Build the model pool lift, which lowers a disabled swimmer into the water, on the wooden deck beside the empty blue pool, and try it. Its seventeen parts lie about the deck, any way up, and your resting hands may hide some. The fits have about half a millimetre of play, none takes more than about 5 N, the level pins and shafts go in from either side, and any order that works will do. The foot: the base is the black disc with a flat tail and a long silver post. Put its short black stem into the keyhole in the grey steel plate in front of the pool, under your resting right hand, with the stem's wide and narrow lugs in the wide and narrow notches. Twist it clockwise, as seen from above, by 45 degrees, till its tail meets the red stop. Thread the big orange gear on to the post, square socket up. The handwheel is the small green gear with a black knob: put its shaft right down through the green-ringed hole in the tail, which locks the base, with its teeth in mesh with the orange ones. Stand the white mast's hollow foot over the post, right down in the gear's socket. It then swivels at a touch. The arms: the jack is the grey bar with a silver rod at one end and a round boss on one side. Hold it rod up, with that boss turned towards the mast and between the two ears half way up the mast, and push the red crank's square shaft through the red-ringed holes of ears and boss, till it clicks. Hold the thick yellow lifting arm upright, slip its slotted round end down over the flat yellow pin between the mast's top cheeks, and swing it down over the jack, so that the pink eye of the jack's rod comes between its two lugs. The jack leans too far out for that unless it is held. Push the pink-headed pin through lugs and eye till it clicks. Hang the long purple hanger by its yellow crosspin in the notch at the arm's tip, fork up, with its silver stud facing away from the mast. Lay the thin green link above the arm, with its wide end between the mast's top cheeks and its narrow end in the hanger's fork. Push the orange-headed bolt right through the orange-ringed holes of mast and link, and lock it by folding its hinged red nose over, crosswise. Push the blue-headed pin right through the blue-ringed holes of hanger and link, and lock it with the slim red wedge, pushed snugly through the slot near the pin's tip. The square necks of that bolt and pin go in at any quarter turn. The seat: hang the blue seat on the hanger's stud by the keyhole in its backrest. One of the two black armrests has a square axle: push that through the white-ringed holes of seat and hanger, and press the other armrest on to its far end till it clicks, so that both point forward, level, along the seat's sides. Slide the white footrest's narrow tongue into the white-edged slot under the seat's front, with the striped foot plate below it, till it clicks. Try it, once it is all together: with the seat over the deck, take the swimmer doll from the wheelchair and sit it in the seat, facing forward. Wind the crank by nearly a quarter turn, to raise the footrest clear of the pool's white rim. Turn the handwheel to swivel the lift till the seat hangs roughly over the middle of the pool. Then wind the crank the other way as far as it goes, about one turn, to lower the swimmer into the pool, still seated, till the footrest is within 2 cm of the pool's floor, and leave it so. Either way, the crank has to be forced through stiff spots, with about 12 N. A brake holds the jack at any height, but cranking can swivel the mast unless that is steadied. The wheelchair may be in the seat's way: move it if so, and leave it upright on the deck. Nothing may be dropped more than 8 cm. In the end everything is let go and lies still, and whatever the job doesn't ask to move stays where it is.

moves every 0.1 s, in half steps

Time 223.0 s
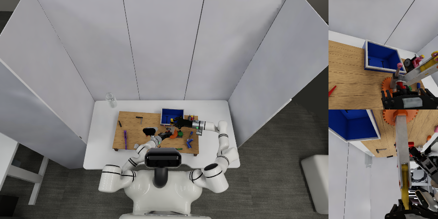C561 R514798390403514519481501402014e590771324 L510833384546562563586451485012e437790293

R500504497
R494506497499500493490 L501500499501498504490
R490506498496500487490 L500500500500504506490
R494506497499500490490 L500500500500504506490
R499504496
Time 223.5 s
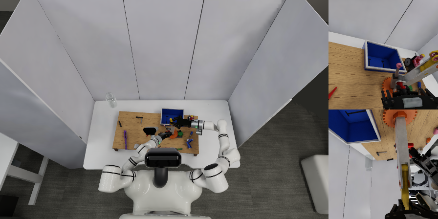C561 R513799391404519519480501402014e592771323 L510833384546564562587453484012e437790294

R500504497
R500504497
R500504497
R500504497
R500504497
R500504497
R494506497497498491490 L501500499501498504490
R490508498498498486490 L500498500498502507490
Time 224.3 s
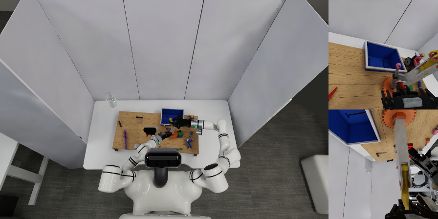C561 R512799391404522519481501402014e592770323 L510833384545565562588455483012e437790295

R494506497499498490490
R500504497
R500504497
R499504496
R499504496
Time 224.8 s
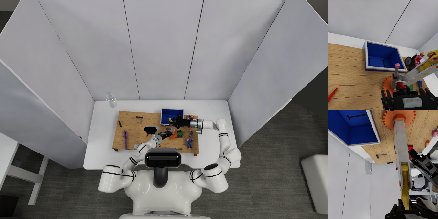C561 R512799391405525519481501402014e593770323 L510833384544566561588456483012e438790296

R500504497
R500504497
R500504497
R494506497499500493490 L500500500500502503490
R494506497499500493490
R499504496
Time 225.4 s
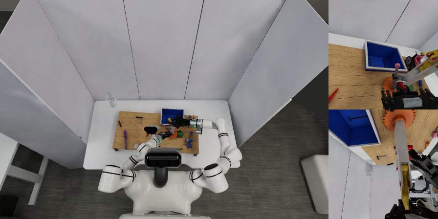C561 R511799391406527519481501402014e594769323 L510833384544566561589457483012e438790297

R500504497
R500504497
R500504497
R500504497
R500504497
R500504497
R500504497
R494506497497498491490 L500500500500502503490
R494506497497498491490
R499504496
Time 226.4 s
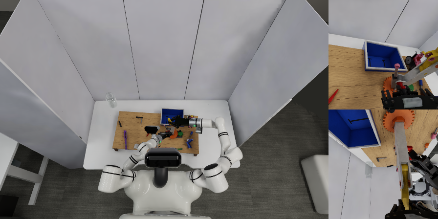C561 R511800391407530519481501402014e594769323 L510833384544567560589458482012e438790298

R500504497 Le488496514
R499504496 Le488496514
R499504496
R499504496
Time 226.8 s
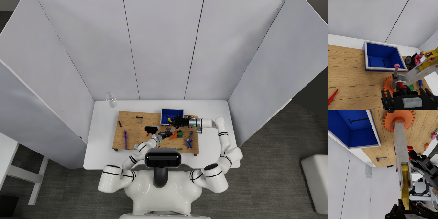C561 R511800391407531518481501402014e594768323 L510833384544567560589458481012e436789299

R499504496
R499504496
R499504496
R499504496
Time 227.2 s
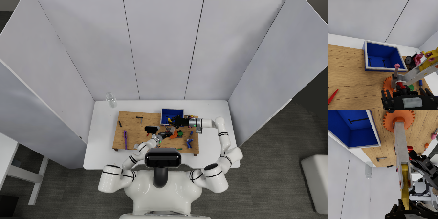C561 R511800391407531518481501402014e595768323 L510833384544567560589458482012e436789299

R494506497499500493490 L500500500500502506490
R494506497499500493490
R499504496 Le513504491
R502504496 Le512504486
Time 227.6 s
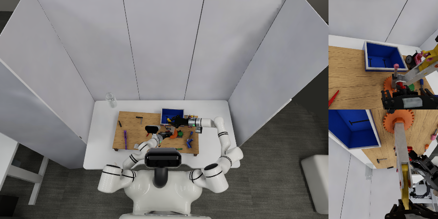C561 R510800391408533519481501402014e595768324 L510833384543568560590460481012e436789301

R502504496 Le512504486
R502504496 Le512504486
R500504497 Le512504486
R500504497 Le512504486
R500504497 Le512504486
R500504497 Le512504486
R497506497497498491490 L501502501500500503490
R497506497497498491490
R497504494 L500502500504496504490e415420650
R493506496499498493490 L501502499510492510490e436330757
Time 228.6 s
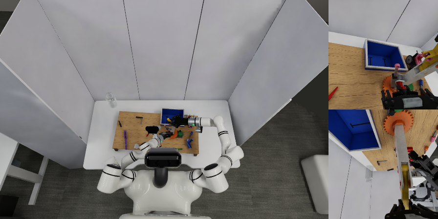C561 R510800391409537518481501402014e596767324 L511833383541569560590459485013e431785310

R500500500500500500490 L500500500500500500490
R500500500500500500490 L500500500500500500490
hold
L503500497
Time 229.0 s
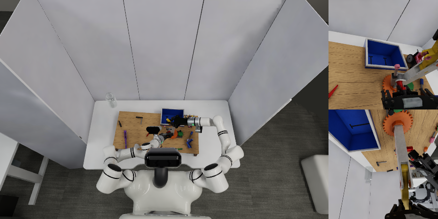C561 R509801391409538518481501402014e596766325 L512834383540570560591460485012e427778322

L503500497
L503500497e511522471
R496502498499498493490 L503500497500500503490
R492504497498494489490 L503500497501500507490
R490504495499492484490 L504500499501500510490
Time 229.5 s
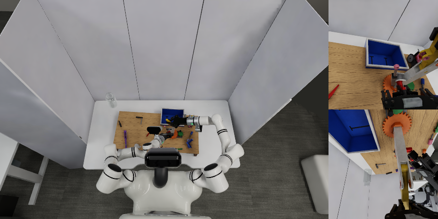C561 R508801391411543515483500401014e596764327 L512834383538571560592463486012e429777324

R490504495498492486490 L504500499501502510490
R490506498499494484490 L504500499501502510490e519476535
R490506498499498484490 L503500497501500510490e520468542
R490506498499498484490 L503500497502502511490
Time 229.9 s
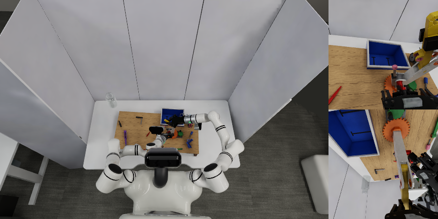C561 R506803391416553513485500401014e595760331 L512834383532572561594470485012e432773330

R490504498499498487490 L503500497501502510490
R490506498501498486490 L504500499501500510490e524474529
R490506498501498486490 L504500499501500510490e527466535
R490506498499498484490 L503500497501502513490
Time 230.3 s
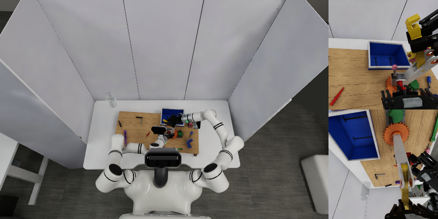C561 R505804391422562512485501401014e594756334 L512834383527574562596477485012e437768335

R492504497499498487490 L503500497500502508490
R492506497499498487490 L503500497500500508490
R492506500498500486490 L503500497501500510490e530464529
R490508498499498484490 L503500497501500510490e534456534
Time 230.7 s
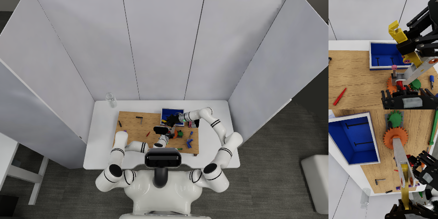C561 R504806391429569512485501401013e592752338 L512833382522575562598483486012e442765339

R492506497499498487490 L503500500501502510490
R492506497499498487490 L501500499501502510490
R493506496498498486490 L503502497501502510490
R492508497498496483490 L503502497501500510490e536468515
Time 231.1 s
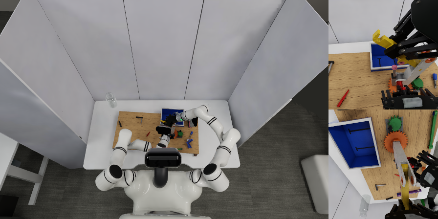C561 R502808392436576511485502401013e589749342 L512833383517576563598490485012e447761341

R492506497498498486490 L503500497500500508490e536464518
R500500500500500500490 L500500500500500500490
R500500500500500500490 L500500500500500500490
hold
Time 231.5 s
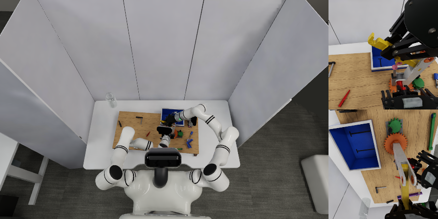C561 R502808392439579511485502401014e587747343 L512833383515576563599493485012e450757343

hold
hold
hold
R497504497497498494490
R495506494498494489490
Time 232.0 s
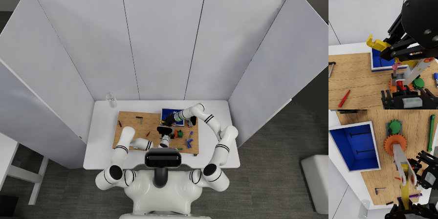C561 R502809392442581509486501401014e586746345 L512833383515576563599493485012e451757343

R493508493499494487490
R495506494497496491490 Le507484507
R493506496498498489490 Le508482509
R492508497498498486490
